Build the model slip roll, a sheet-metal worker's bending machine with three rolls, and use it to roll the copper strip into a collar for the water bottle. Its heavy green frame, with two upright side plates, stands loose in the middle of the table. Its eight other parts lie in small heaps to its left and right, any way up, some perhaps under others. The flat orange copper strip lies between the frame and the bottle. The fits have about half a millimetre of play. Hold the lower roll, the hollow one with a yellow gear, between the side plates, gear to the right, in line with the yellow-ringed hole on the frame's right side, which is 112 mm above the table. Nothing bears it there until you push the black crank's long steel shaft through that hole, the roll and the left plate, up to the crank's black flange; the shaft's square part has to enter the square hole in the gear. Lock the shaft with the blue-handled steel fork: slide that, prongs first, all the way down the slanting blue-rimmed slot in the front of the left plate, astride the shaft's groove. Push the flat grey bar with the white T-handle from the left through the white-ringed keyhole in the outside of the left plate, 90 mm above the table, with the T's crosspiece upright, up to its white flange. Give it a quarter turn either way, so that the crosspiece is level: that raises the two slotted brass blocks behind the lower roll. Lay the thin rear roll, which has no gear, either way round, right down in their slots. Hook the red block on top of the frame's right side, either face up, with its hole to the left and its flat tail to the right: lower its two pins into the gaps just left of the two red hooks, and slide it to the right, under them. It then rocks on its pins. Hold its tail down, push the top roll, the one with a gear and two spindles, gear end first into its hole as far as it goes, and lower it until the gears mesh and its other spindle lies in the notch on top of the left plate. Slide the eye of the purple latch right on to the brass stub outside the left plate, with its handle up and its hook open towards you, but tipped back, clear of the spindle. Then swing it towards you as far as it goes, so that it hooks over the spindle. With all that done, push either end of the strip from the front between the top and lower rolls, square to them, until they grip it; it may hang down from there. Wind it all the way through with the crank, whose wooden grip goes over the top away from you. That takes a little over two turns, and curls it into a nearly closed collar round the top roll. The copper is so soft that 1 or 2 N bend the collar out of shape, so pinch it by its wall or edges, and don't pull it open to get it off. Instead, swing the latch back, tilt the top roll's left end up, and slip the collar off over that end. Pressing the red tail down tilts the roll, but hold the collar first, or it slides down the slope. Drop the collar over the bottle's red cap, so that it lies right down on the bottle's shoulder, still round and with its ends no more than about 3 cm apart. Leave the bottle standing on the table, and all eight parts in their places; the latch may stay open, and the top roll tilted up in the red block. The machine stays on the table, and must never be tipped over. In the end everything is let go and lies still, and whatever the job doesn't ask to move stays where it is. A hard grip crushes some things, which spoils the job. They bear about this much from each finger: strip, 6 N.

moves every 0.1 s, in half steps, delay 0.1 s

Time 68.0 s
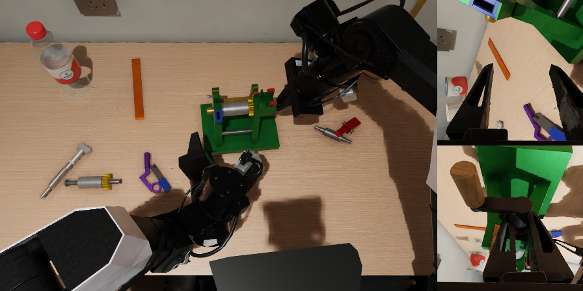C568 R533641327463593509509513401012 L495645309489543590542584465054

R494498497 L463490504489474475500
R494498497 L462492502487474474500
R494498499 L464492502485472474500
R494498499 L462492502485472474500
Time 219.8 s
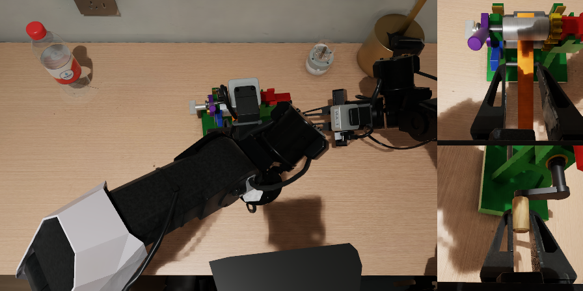C568 R543646321412546514491457590015 L511626312492566575600502509029

R499448494 L443452502510498497500
R500446504 L445480502511496495500
R498446516 L464494498506498497500
R497446528506500505500 L480488498
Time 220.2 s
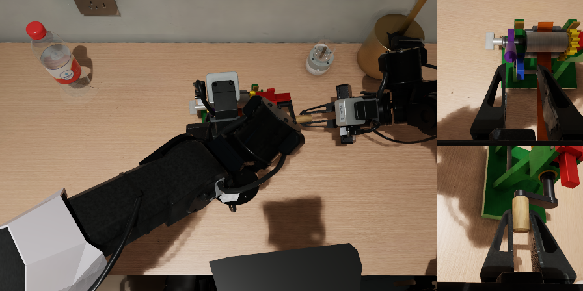C568 R544640319413548512491460591015 L503623313492563577600501509029

R496456540508500505500 L492478499
R495458552510500505500 L494480499
R495468544512500503500 L494482499
R496488536 L494482499
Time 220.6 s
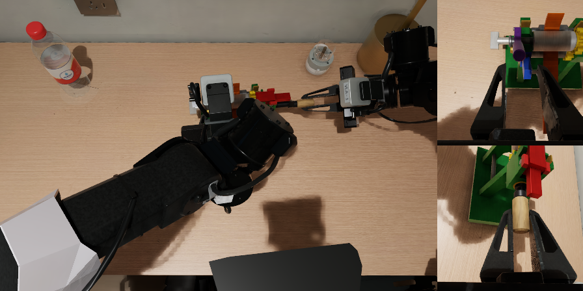C568 R543633325412546512492460591015 L502623312492563577600501509029

R496496534 L496486500
R496498538 L498494498
R499500528
R500504520
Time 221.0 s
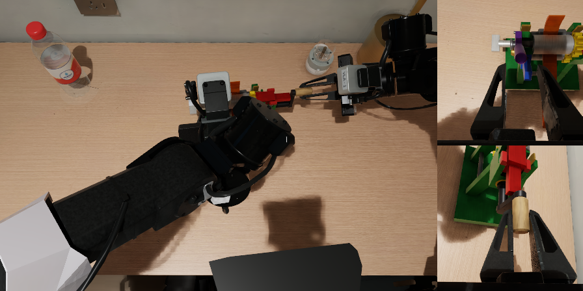C568 R542632330412546513492458591015 L502621312493562578600500510029

R500506518
R500508520
R500510520
R500512520
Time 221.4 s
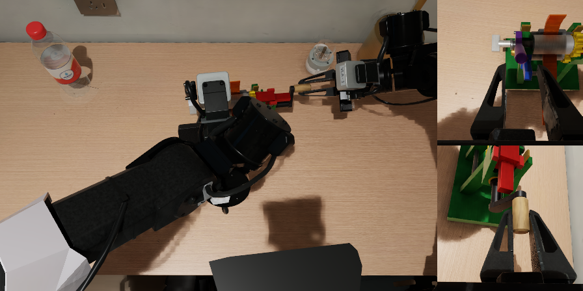C568 R542633332412545513491458590015 L501621312493562578600500510029

R500510520
R501508514
R501506508
R501504506
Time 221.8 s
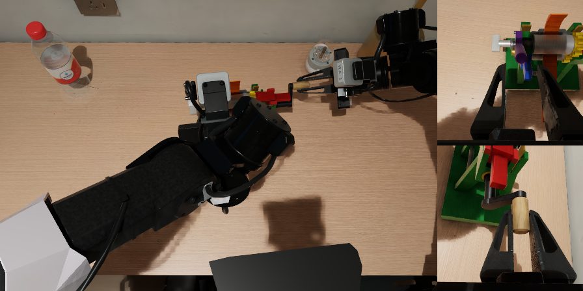C568 R542634334412545513491458590015 L501621312493562578600500510029

R501502506
R501502506
R501504506
R501502506
R501502506
R501518514
R500532522
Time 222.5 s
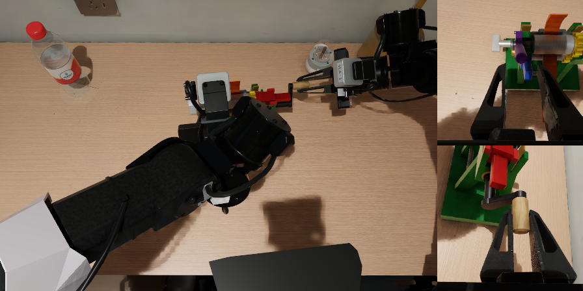C568 R542634334412545513491458590015 L501621312493562578600500510029

R500548520
R501558512
R502558496
R502560484
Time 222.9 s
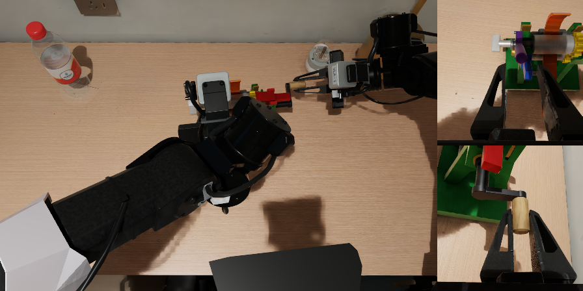C568 R542640337411543515492454588015 L501621312493562578600500510029

R503556470492500497500
R505554456490500497500
R506540442488500497500
R507532432486498497500
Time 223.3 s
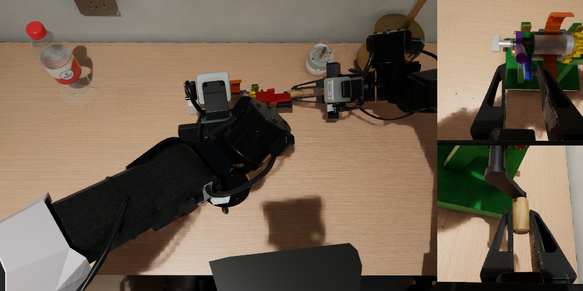C568 R542647335412544517492452587015 L501621312493562578600500510029

R507506436492498499500
R506488446
R505474452
R504466462
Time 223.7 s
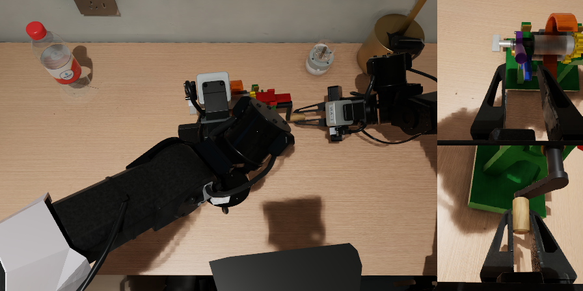C568 R543649324412546514491457590015 L501621312493562578600500510029

R503454472
R502448482
R502446496
R501446506
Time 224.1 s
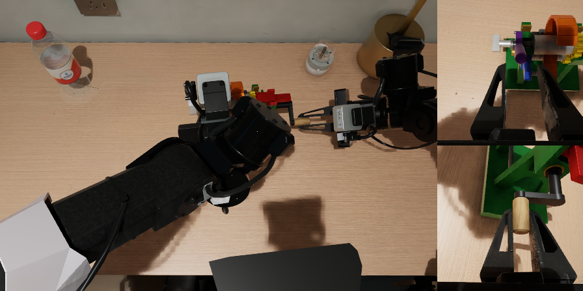C568 R543643319413547513491458590015 L501621312493562578600500510029

R500446520
R499448532
R497458544506500505500
R496464554508500505500
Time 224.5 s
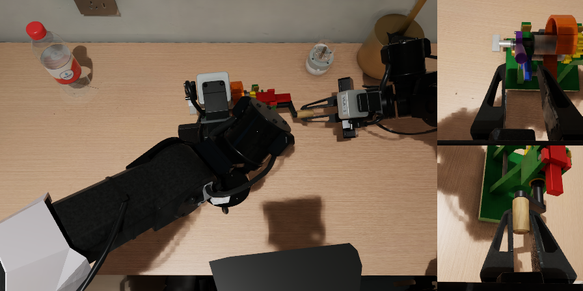C568 R543636321413547511491461592015 L501621312493562578600500510029

R496480558508502503500
R496496556
R498512554
R497522550
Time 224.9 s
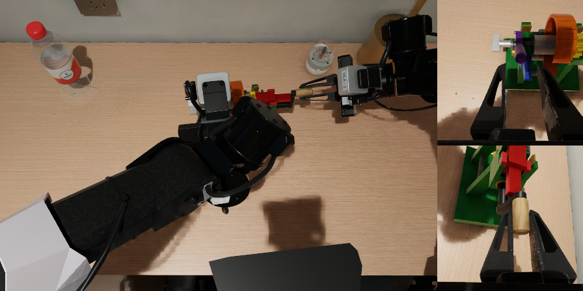C568 R542632330412545513492458591015 L501621312493562578600500510029

R498534538
R499544530
R500550518
R501556508
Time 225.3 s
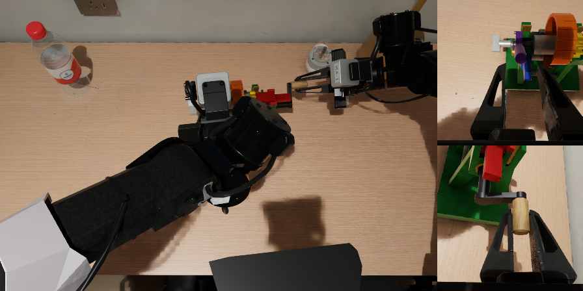C568 R542637336411545514492457590015 L501621312493562578600500510029

R503552492
R502554482
R504554466494500497500
R505552452490500495500
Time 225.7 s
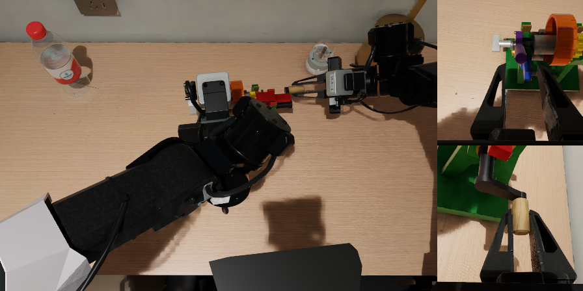C568 R542643336411543516493452587015 L501621312493562578600500510029

R506538442488498497500
R507520438490498499500
R506502464
R505492472 L499508512500500500495
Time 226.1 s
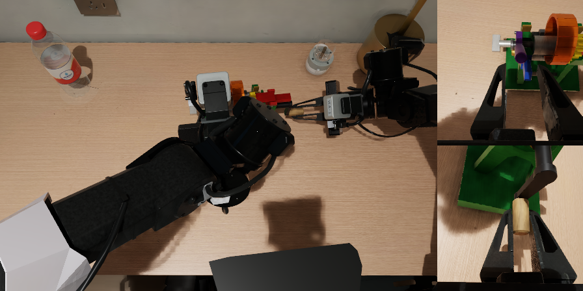C568 R542650327412545513491457590015 L501621312493562578600500510029

R505488474 L500516520500500500495
R505486474 L497522524
R503490486 L498520516
R503490492 L499520512
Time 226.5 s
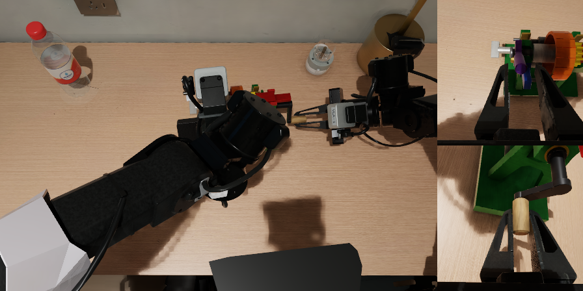C568 R543648322412545513491457590015 L501621315493560579599498510025

R503488492 L503524510
R503486490 L503526510
R503486490 L503528510
R503486492 L501526512
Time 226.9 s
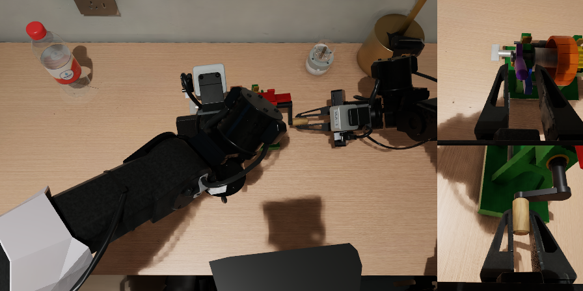C568 R543646321412545513491457590015 L501621317493560580599498510025

R503488492 L501526510
R502492496 L501522508
R502496498 L504520504
L504518502
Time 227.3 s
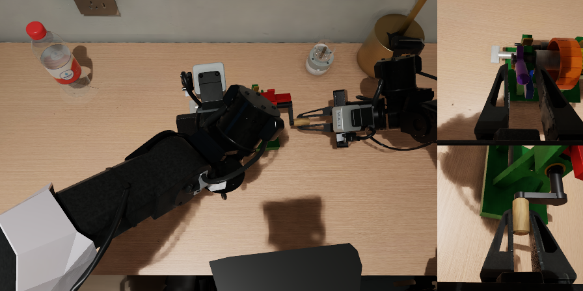C568 R543644319412545513491457590015 L501622318493560579599498510025

L504518502
L504518502
L502514502
L500508502
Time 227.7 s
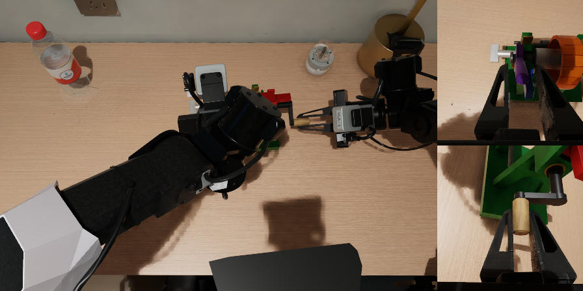C568 R543644319412545513491457590015 L501624318493561579600499510025

L500504500
hold
hold
hold
R502502500500500500514 L500500500500502500485
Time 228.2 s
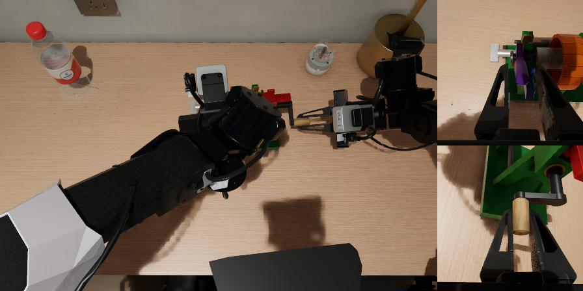C568 R543644319412545513491456590015 L501625318493561579600499510025

R502500500500500500514 L498498500500504500485
R520490500500500500509 L496494520498506500491
R540480498 L494488540496506500500
R535460496494504495500 L492490555494504495500
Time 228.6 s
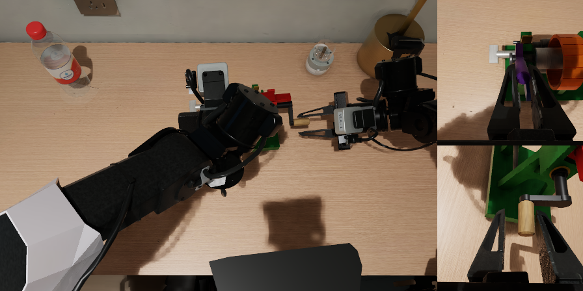C568 R544644318411545511490458590027 L501625320495563578600501506012

R519444492489506489500 L494498560495502493500
R497434488486506484500 L494510560495502493500
R483432486482504484500 L496520558495502493500
R476444495480504484500 L496530554495500491500
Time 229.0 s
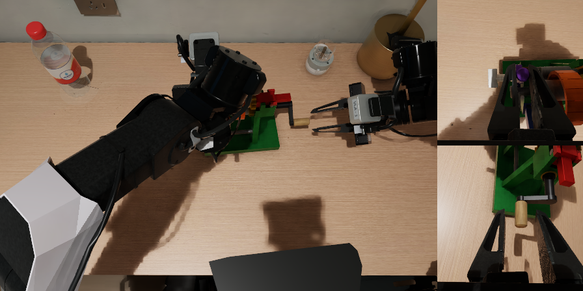C568 R547634315416553509490468594027 L500624330500566575600496503012

R475456509478504482500 L497536550493498491500
R477476528478504482500 L499528530494498495514
R476492540480504484500 L501518512498500500514
R479508546481504486500 L503492486500500500509
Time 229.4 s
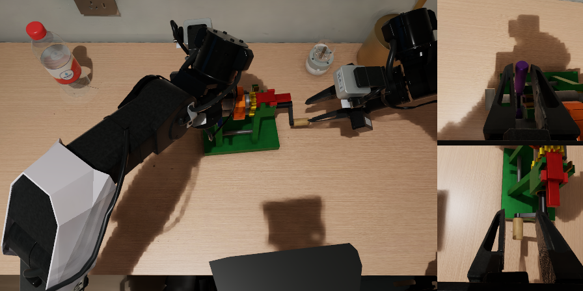C568 R542626317423564502490485598027 L499628338502568574600492504020

R483512546483502488500 L503468468
R487514545485502488500 L512442459506500501500
R490514541489502491500 L518416460514500501500
R491510527495502493500 L519426472514500498500
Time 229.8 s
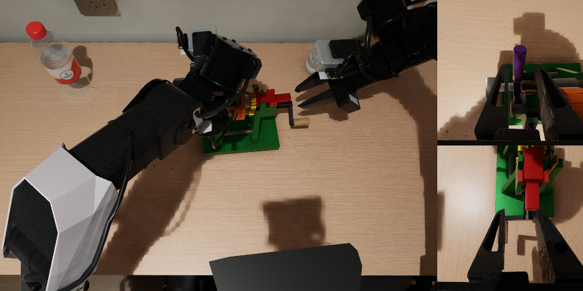C568 R539628324428570495490497600027 L500626333500568573600496504025

R497506514 L517426470514500498500
R502502504 L516422465514498499500
R504500504 L522414460516500500500
R504500504 L529438453520500500505
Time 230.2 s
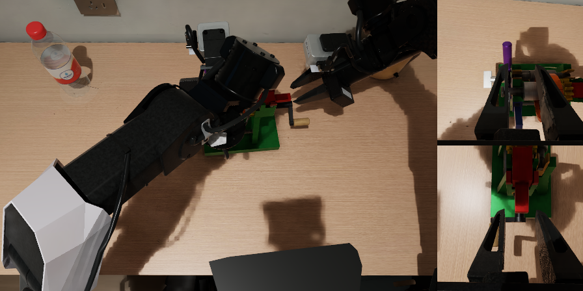C568 R538629326430571494491500600027 L503616328497563578600498505025

R504500504 L536468444524498501505
R504502502 L534506443520500502505
L527526451516502502500
L511512469508502499500
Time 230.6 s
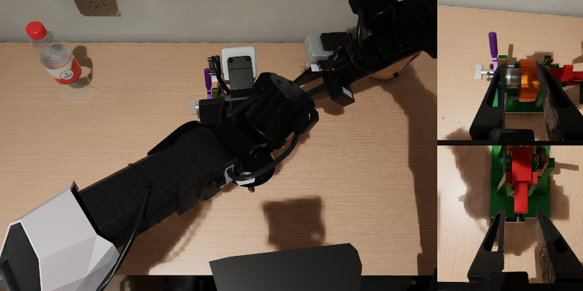C568 R538629326430571494491499600027 L510614320494552585600499507030

L505510476506500499500
L506508483510498497500
L506518481508500499500
L506516483
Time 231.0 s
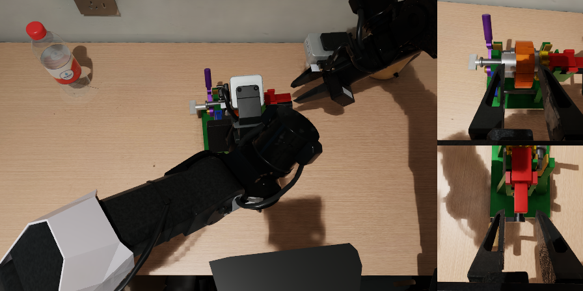C568 R538629326430571494491499600027 L512620316493548587600500508031

L503508486506500499500
L503504488506500499500
L503504488
L503502490
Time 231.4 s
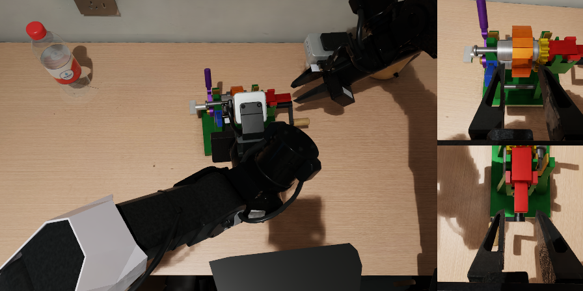C568 R538629326430571494491499600027 L513624314493546589600500507031

L503502492504498500500
L503504492
L503504492
L503504494
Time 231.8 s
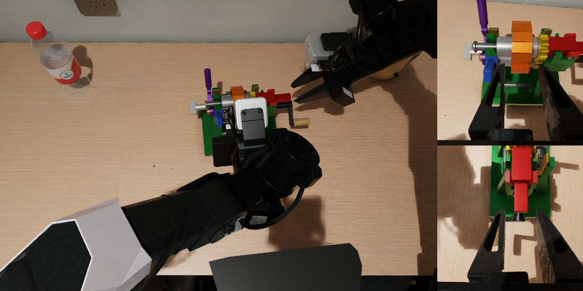C568 R538629326430571494491499600027 L513625313493545589600500508031

hold
hold
hold
R492506499 L499504506
R488512501 L499508514
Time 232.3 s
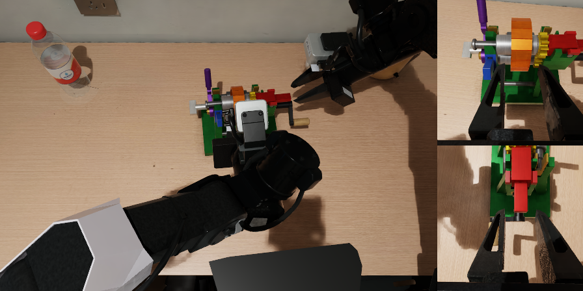C568 R538629327430571495491499600027 L513625313493544589600500508031

R486514499 L498510518
R488508495 L497510514
R488506495 L497508514
R487506495 L496508516
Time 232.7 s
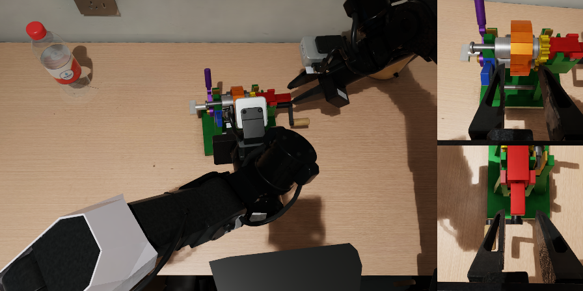C568 R537632327430571495492499600027 L513627315493544589600500508031

R485508494 L496508518
R485510494 L496510518
R488508495 L497508512
R492502495 L497504508
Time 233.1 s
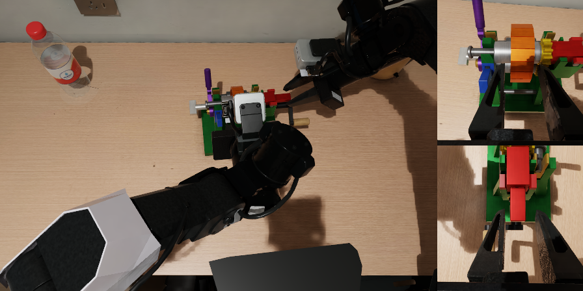C568 R535634327430571495492499600027 L513628317493544589600500508031

R494498495 L498500504
R494498495
R494498495
R494498495
R496498498
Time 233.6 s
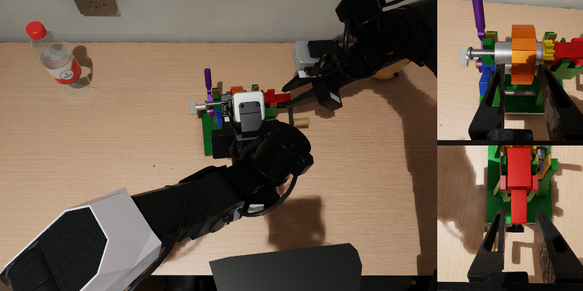C568 R535634327430571495491499600027 L513628318493544589600500508031

R498498500500500502481 L500500502502500500487
R498500500500500500481 L500500500502500500487
R500500500500500500489 L500502500500500500492
R500500500500500500495
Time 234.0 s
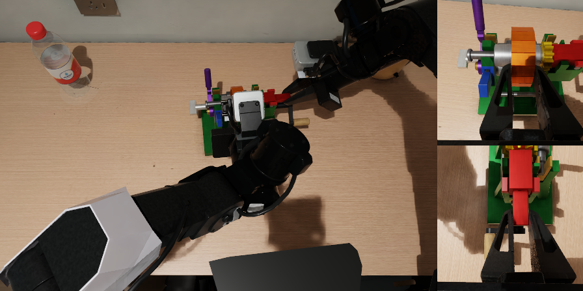C568 R535634327430571494491499600014 L513628318493543590600500508020

R498500500500500500495
R500500500500500500495
R500500500500500500504
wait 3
R500502500499500508500 L500498498500500502500
R502502500501500514500 L500496498502500504500
R504504500498500518500 L502496498501500508500
R504504502498500518500 L502496498499500512500
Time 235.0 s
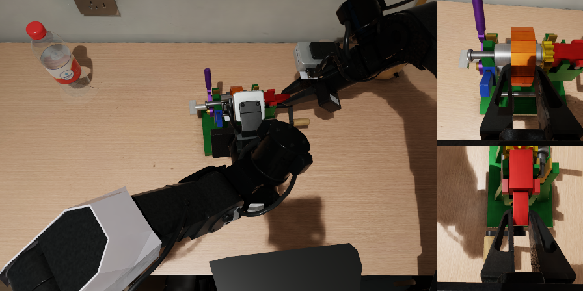C568 R534634326426567494491499600014 L513628318492543590600502508020

R502506502498500522500 L506494501499500514500
R502506500497502524500 L508490501501500514500
R502508500497502526500 L510488501501500514500
R502510500497500524500 L512486501499502514500
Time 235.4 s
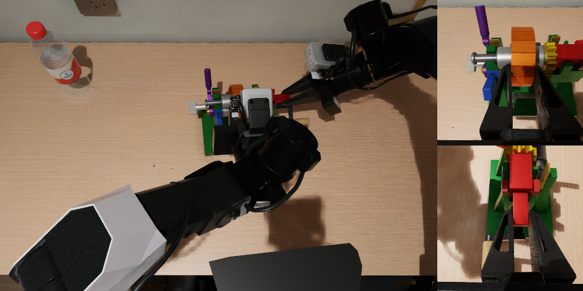C568 R534634326415553494492498600014 L513627319487543589599513509020

R500510500497500524500 L512484501499502514500
R500510500497500524500 L512482501501500514500
R500510500498500520500 L512486501501500514500
R500510500498500516500 L512488501501502512500
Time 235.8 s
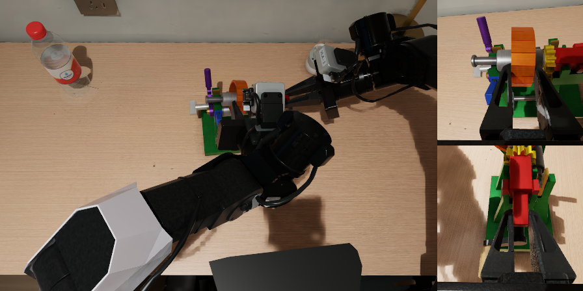C568 R534635326408540493491498600014 L514624319483543589597521509020

R502510500497502508500 L510490501499502510500
R502512500 L510490499499500508500
R502510500 L498488500501500508500
R502508500 L488486499501500506500
